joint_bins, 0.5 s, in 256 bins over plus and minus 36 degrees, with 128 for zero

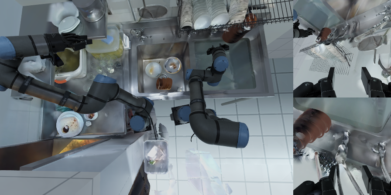R joints -108 -77 -134 -11 82 157, 434 -499 650, 66 -35 -67, 12 93 -36, 42. L joints -34 -121 -16 11 -49 114, 428 266 1069, 30 -73 -61, 77 56 -30, 43. Camera -7 1 1660, 17 7 -98, -19 -98 -10

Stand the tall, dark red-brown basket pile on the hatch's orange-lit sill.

75 90 105 211 145 173 125 128 128 128 128 128 128 126
